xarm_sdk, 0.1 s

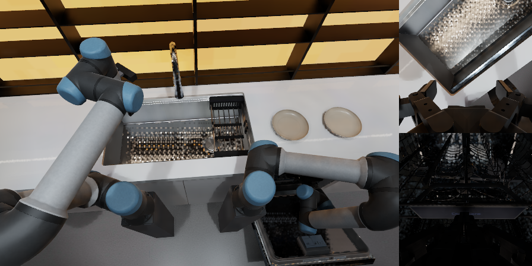R 206 -659 -256, 87 1 -50, 0 -100 -1, 1. L 334 256 316, -1 3 -100, -65 -76 -1, 85. Camera -197 -16 1027, 48 -3 -87, -7 -100 0
right.set_servo_cartesian([205.6, -658.9, -255.8, -179.3, -60.0, -0.3])
right.set_gripper_position(11)
left.set_servo_cartesian([333.6, 256.2, 316.2, -179.2, 1.3, -40.3])
left.set_gripper_position(850)

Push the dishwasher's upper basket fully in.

right.set_servo_cartesian([184.4, -670.9, -260.4, -180.3, -59.2, 0.1])
right.set_gripper_position(0)
